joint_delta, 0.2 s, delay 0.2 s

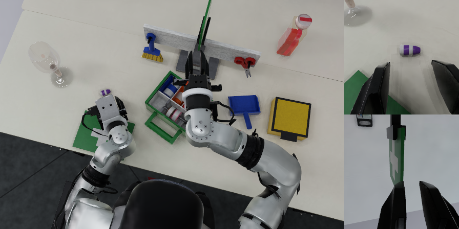R joints -87 -37 56 -16 -87 -18 69, 385 22 278, 96 24 -12, -25 97 0, 14. L joints -10 23 -8 -23 -51 33 69, 296 242 34, 70 52 -49, 59 -80 0, 45. Camera 74 -2 940, 25 6 -97, 24 -97 0

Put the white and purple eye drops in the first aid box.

R500500500500500500500501 L498499498504499501497501
